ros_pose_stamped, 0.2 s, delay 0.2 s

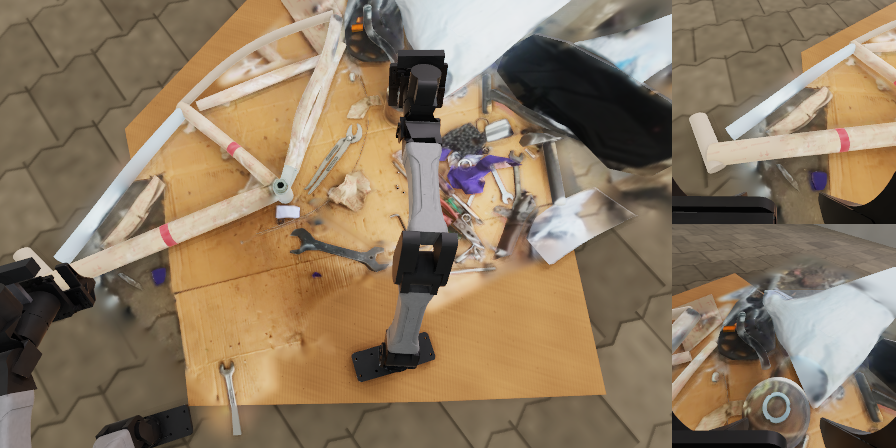R 590 -527 202, 83 -36 -43, -35 -93 11, 72. L 333 308 224, 72 0 -69, 1 -100 1, 73. Camera 119 -194 1046, 23 -7 -97, -28 -96 0
right_pose: {position: {x: 0.5901, y: -0.5266, z: 0.2024}, orientation: {x: 0.837, y: -0.121, z: 0.514, w: 0.143}}
right_gripper: {position: 0.0715}
left_pose: {position: {x: 0.3333, y: 0.3080, z: 0.2239}, orientation: {x: 0.919, y: 0.006, z: 0.394, w: 0.002}}
left_gripper: {position: 0.0733}

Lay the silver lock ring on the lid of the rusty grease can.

right_pose: {position: {x: 0.5902, y: -0.5270, z: 0.1963}, orientation: {x: 0.841, y: -0.120, z: 0.507, w: 0.144}}
right_gripper: {position: 0.0735}
left_pose: {position: {x: 0.3333, y: 0.3080, z: 0.2238}, orientation: {x: 0.919, y: 0.006, z: 0.393, w: 0.002}}
left_gripper: {position: 0.0739}
